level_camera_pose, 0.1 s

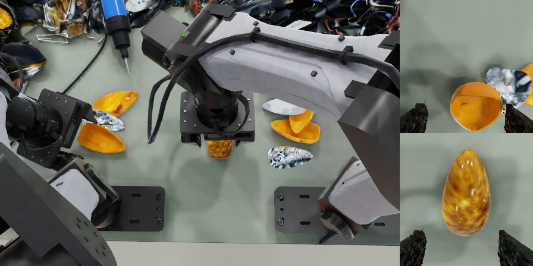R 1 664 143, 1 97 -24, 100 -1 1, 57. L -214 670 148, 30 95 3, 38 -14 92, 61. Camera 704, -4 97 22, 100 4 0
R500666286501597476600499501057 L446667287530595503538486592061

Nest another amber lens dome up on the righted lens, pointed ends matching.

R501661285502597476600498501058 L446668289529595506536483592056
